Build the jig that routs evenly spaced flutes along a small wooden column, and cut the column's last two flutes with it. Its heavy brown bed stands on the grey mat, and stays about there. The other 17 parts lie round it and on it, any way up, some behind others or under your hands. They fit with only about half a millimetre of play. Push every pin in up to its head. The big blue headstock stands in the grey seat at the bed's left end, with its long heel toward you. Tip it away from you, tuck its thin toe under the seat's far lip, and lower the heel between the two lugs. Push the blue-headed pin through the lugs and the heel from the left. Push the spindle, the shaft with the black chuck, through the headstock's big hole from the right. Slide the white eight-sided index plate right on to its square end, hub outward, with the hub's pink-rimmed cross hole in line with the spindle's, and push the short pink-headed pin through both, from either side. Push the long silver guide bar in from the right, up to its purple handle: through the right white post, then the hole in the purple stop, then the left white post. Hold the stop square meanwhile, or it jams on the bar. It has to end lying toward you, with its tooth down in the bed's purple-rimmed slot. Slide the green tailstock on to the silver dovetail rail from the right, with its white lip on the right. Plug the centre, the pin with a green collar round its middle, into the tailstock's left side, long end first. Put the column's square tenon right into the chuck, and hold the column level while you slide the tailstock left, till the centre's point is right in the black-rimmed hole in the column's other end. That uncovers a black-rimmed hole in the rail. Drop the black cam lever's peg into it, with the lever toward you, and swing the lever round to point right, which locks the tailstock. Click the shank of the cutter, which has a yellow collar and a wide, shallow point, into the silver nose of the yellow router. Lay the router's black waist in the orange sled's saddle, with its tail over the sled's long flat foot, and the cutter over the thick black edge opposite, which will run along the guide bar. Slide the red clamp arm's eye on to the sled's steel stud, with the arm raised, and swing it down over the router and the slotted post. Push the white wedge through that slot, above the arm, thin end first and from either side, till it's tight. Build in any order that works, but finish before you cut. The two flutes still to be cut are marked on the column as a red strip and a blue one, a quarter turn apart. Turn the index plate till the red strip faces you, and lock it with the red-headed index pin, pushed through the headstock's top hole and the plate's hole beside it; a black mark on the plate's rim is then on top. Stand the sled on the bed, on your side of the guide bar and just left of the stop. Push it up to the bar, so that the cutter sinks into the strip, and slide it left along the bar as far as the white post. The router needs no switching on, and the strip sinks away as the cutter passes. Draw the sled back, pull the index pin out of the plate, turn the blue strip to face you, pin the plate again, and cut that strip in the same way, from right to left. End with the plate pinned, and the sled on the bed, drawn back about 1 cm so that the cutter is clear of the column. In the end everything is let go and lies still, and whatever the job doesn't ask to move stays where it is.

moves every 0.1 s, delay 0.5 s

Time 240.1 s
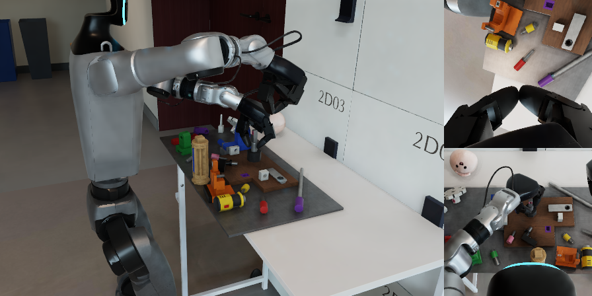C524 R528576468482597484578524558000e490535425 L520613509490597476593501464015e457575532

L497504501
L498504501
L498504501
L498503501
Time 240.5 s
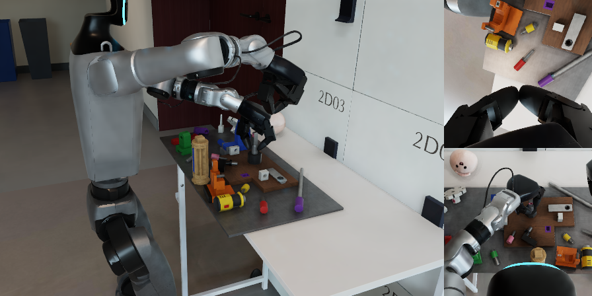C524 R528576468482597484578524558000e490535425 L521615509490597476593501464015e457575531

L499502501
hold
hold
hold
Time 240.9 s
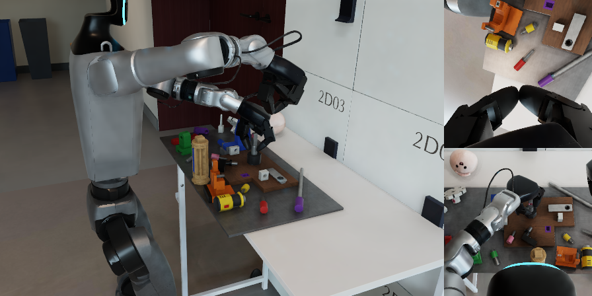C524 R528576468482597484578524558000e490535425 L520615509489596476593501464015e457576531

L500500500500500500530
L500500500500500500530
L500500500500500500524
L500500500500500500516
L500500500501500500511
L500500500500500500508
